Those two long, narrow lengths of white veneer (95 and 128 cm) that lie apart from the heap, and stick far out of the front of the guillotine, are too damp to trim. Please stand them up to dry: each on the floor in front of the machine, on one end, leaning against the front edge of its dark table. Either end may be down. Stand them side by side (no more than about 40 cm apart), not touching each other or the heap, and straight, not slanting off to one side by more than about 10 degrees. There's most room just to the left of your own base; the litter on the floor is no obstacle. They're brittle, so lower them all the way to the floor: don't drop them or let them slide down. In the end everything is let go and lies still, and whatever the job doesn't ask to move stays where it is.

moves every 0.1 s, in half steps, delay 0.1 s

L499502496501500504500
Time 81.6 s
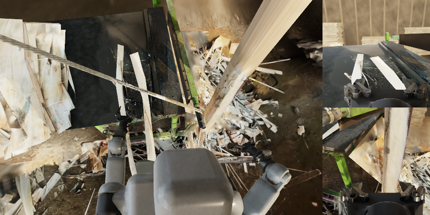C566 R614774327466557575591499542090e585756202 L443770379507526596600500493090e435769219

L497504491503502507500
L493510479506504515500e450480472
L489514470506506523500e438472460
L488522460507508530494
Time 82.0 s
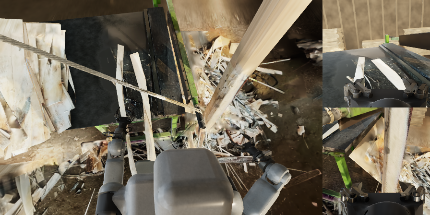C566 R614774327466557575591499542090e585756202 L441771375506522597599511491090e429766214

L487520455511508534494
L484526451510508536493
L482528450511510534500
L480530448511512534494
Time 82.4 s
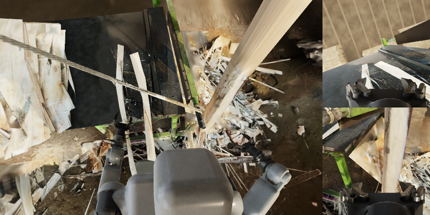C566 R614774327466557575591499542090e585756202 L438773367508515599593533488083e421759205

L476528450511510534500
L474528449511510534494
L474528447511512534500
L472530445511514534494
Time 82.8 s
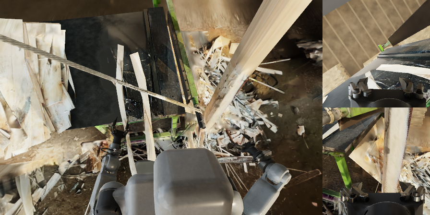C566 R614774327466557575591499542090e585756202 L434777357513507599581557485076e414751197

L470528445511514532500
L470530445509514532494
L470532445509516532500
L472536445511516532494
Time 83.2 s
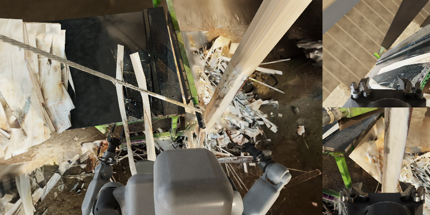C566 R614774327466557575591499542090e585756202 L430782345525502597560578483068e407742191

L471540443511516532495
L477544442511518530493
L477546442511518530495
L481552440509520530494e453468517
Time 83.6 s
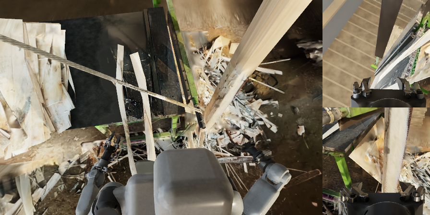C566 R614774327466557575591499542090e585756202 L426788333538499592538591486061e402737191

L483552441510520528500e441464525
L490538462503512517500
L498540461504514515495
L504540450513522522495e462486533
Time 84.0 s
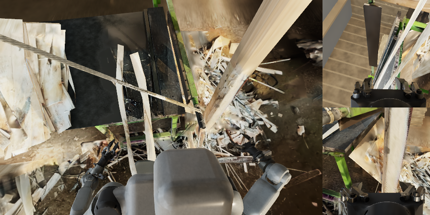C566 R614774327466557575591499542090e585756202 L425795325548499588523596488056e396733194

L495534467506514513500e460480534
L510536465504516513495
L526538453511524518500
L513530470506516511500
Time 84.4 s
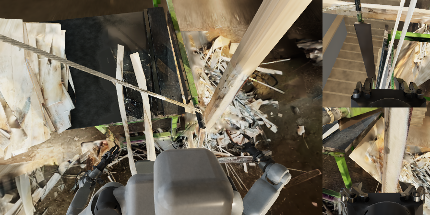C566 R614774327466557575591499542090e585756202 L427801316560499580510599493050e390731199

L520522487505512507500e485502528
L536520488509514509500e485506530
L536522488507514509500
L528514500503508505500
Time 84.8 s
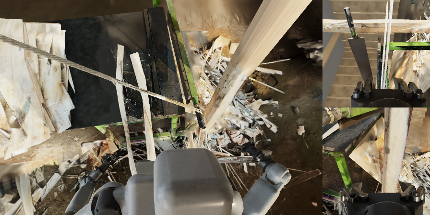C566 R614774327466557575591499542090e585756202 L433806312569500573502600498049e388733204

L523506510
L521504509500502500500
L519504507502504500500
L515502508
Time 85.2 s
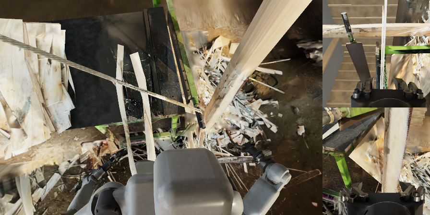C566 R614774327466557575591499542090e585756202 L438808313571500571501600499049e389735205

L511502506
L511504506
L513502508e494500509
L511500510e494498509
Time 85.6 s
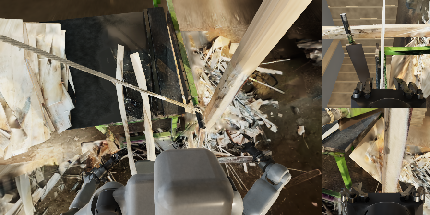C566 R614774327466557575591499542090e585756202 L440808315571499570501600500049e390736206

L505500505
hold
hold
hold
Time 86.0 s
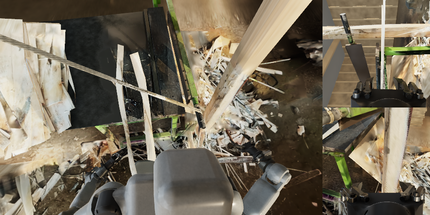C566 R614774327466557575591499542090e585756202 L441808316571499570501600500049e389736207

L505500505500500502491
L511500510500500502491
L520498517500500500480
L526500524500500500485
L525498522500502498485
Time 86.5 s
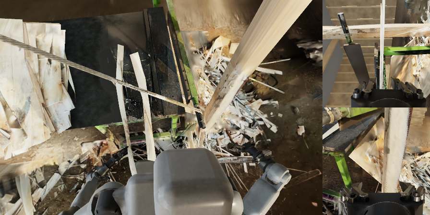C566 R614774327466557575591499542090e585756202 L444809318571501570499600499032e390737208

L516498515500502498492
L507500507500500500476
L504502501500500500479
L502500498500500500489
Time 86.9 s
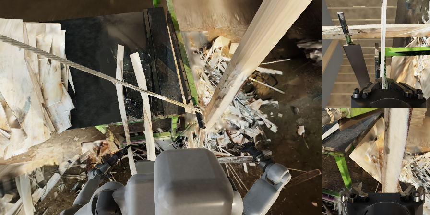C566 R614774327466557575591499542090e585756202 L446808321572500570500600500002e391739209

hold
hold
hold
L489500490502496502499
L478496482503490505499
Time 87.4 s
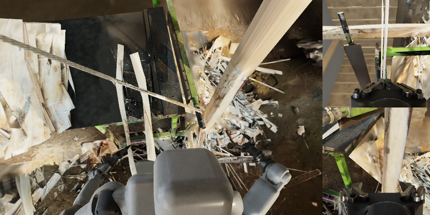C566 R614774327466557575591499542090e585756202 L446808320571500570500600500002e391738207

L460488469507484509499
L449478462511478510499
L455478466509482507499
L457480467507482507499e495462465
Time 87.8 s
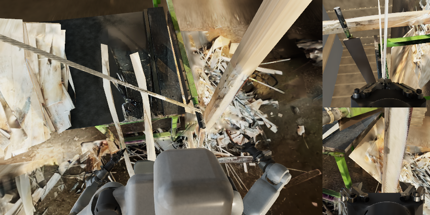C566 R614774327466557575591499542090e585756202 L438806314562501578493600504002e391733201

L448474468511476510499
L455478465509480509499
L462480470505482507499
L465480478505484507499
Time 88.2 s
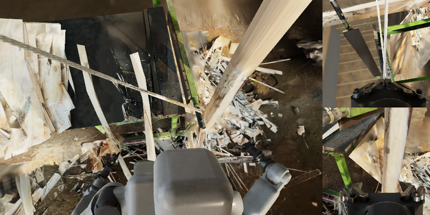C566 R614774327466557575591499542090e585756202 L427802307549500587485598508002e392726193

L473482481505488507499
L476484486503490505499
L482488489504492503499
L485490492504492503499
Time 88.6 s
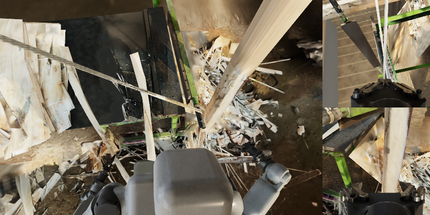C566 R614774327466557575591499542090e585756202 L423800304542500591480598509002e393722188

L487490494504494503499
L487490494502494502499
L487490494502494502499
L489492494502494502499
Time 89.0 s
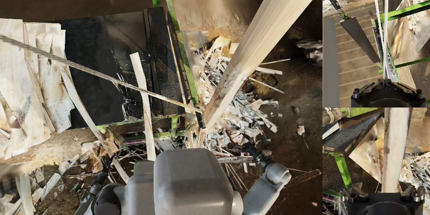C566 R614774327466557575591499542090e585756202 L420799302538500592478597509002e394721186

L490494496
L496494499
L498494502
L498496502
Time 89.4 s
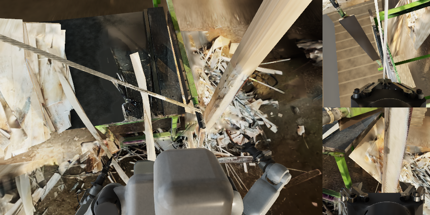C566 R614774327466557575591499542090e585756202 L419799301536501593477597508002e394720185

L498496502
L498496502
L498496502
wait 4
L494498497502496500499
L491496493502494502499
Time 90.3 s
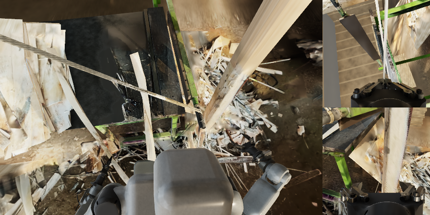C566 R614774327466557575591499542090e585756202 L418798302535499594477597509002e395719184

L477490480499484506499
L462484472498476510499
L456480461498470510499
L448476459500468510499
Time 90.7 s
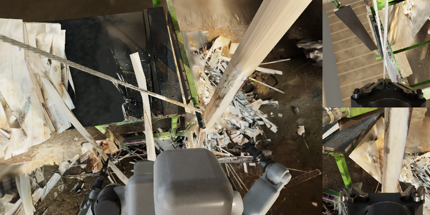C566 R614774327466557575591499542090e585756202 L411795296520501598469595505002e399716179

L470486475499480506499
L467488477497478506499
L452480468497468508499
L446482457495462505499
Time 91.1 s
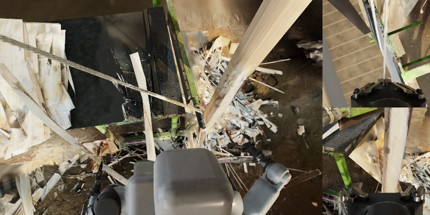C566 R614774327466557575591499542090e585756202 L403792291503503600464593499002e406711172

L445480461495464503499
L447480465495464503499
L447482465496462501499
L447484465494462497499
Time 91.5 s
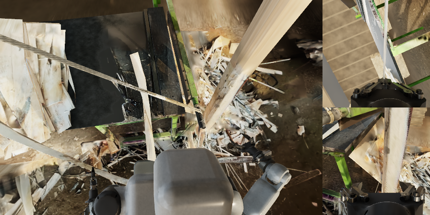C566 R614774327466557575591499542090e585756202 L389788282472506596464592484002e418707164

L446484467495464495499e573492471
L450486472495464493499e577498474
L450488472493464491499
L456490481494466487499
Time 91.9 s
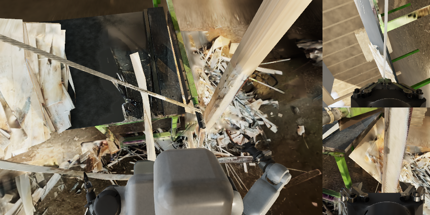C566 R614774327466557575591499542090e585756202 L379786275450512586474592472002e429705159

L460492486495468483499e540498490
L470498495496472477499e535502493
L475500502496474475499
L485504518494480473499
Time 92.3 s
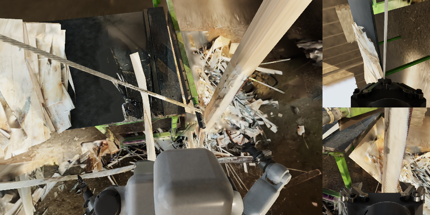C566 R614774327466557575591499542090e585756202 L371787272434525571495593463002e435705158

L492510525495484469499
L500510538495490467499e491516507
L507510544495494467499e491524509
L514506551497496465499
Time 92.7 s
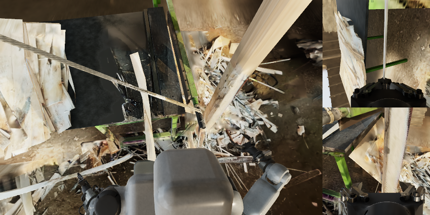C566 R614774327466557575591499542090e585756202 L369791276435545561522588458002e432706159

L520508556496498463499
L525502561497502465499
L527498559497504465499e480544521
L534494556498504463499e487548520
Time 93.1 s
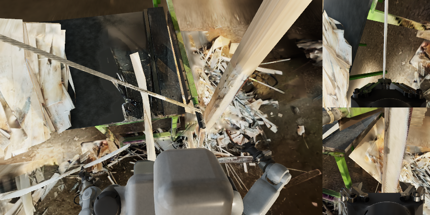C566 R614774327466557575591499542090e585756202 L374794286450564558546577455002e425711162

L534486556501502466499
L540482553501506466499
L543478549500506464499
L543470545501508466499e478538527
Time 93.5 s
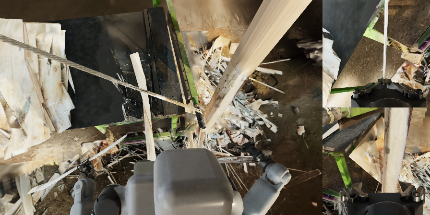C566 R614774327466557575591499542090e585756202 L385792297475577558567558453002e420720168

L546464542503508466499e486540526
L551462536504508464499
L551458534505508466499
L552456529505508466499
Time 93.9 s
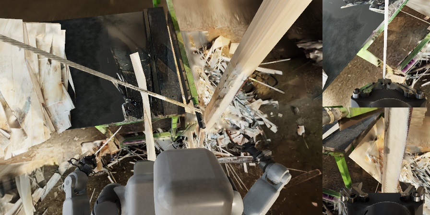C566 R614774327466557575591499542090e585756202 L397785305499579561577539449002e416726173

L557454525506510464499
L559450524508510465499
L561450524509508467499
L559456526509508469499
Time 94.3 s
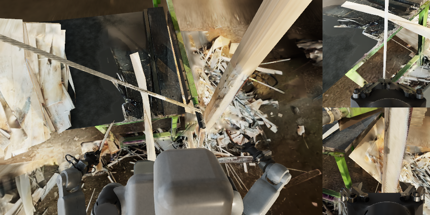C566 R614774327466557575591499542090e585756202 L409776309522574564581523446002e414730176

L557462525509508471499
L540474518505506479499
L542480527505508479499
L551480538508512477499
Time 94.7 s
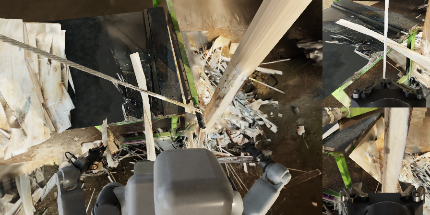C566 R614774327466557575591499542090e585756202 L419768314538565566581510443002e412735180

L542486531507510483499e476510526
L530494539504514488499e449500542
L528498555500520490499
L522500552499518492499
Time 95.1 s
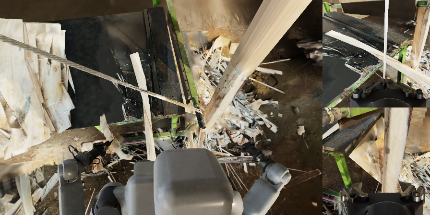C566 R614774327466557575591499542090e585756202 L428765322552557564576503435002e405737188

L512508553495516495499
L508516562492518497499
L503516567492518499499e415470600
L502526563490516496499e426464596
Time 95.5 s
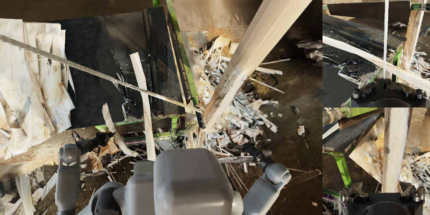C566 R614774327466557575591499542090e585756202 L431767336563557553566497425002e389735208

L494536562490514498499
L492540564490512498499
L496524540494508499499
L492526537492508499499
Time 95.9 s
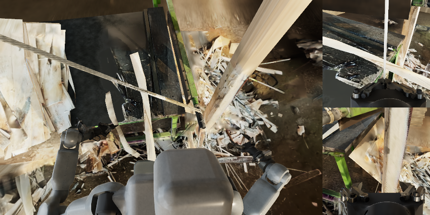C566 R614774327466557575591499542090e585756202 L431772346567559545560493420002e379731225

L490538547490510498499e483492580
L483542554490510498499e492500586
L488528537494506499499
L489524531494504499499
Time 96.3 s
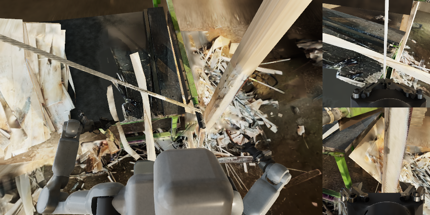C566 R614774327466557575591499542090e585756202 L429779355570561537554488417002e377730239

L492524525494508499499
L490520525494506499499
L491516521496504499499
L491514517496504499499e497492530
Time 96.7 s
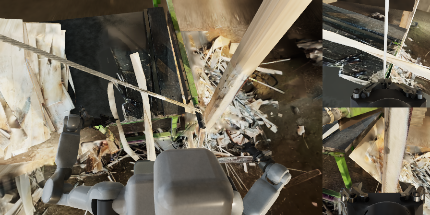C566 R614774327466557575591499542090e585756202 L427783361572562531551484415002e378733248

L494512511e496488526
L493510507
L495508507498504500499
L497510508
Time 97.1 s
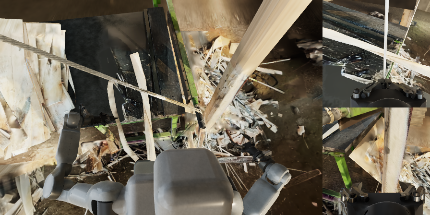C566 R614774327466557575591499542090e585756202 L426785362573562529549483414002e378732253

L496510510498504498499e499490522
L495508505e493484517
L494506501
L496502499
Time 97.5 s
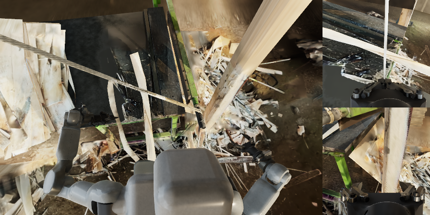C566 R614774327466557575591499542090e585756202 L426786364574561527547481414002e378731256

hold
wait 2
L500506502
L500510502
L500512502
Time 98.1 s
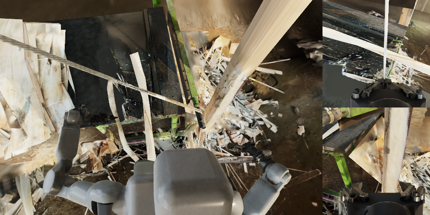C566 R614774327466557575591499542090e585756202 L426787364574562527547481414002e378731256

L500512502
L500512500e495490505
L502514498e491486503
L499516496
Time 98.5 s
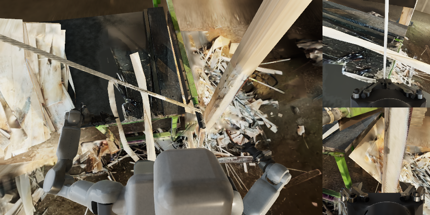C566 R614774327466557575591499542090e585756202 L426789365574561527547482414002e378730257

L500500500
L500500500500500500499
hold
hold
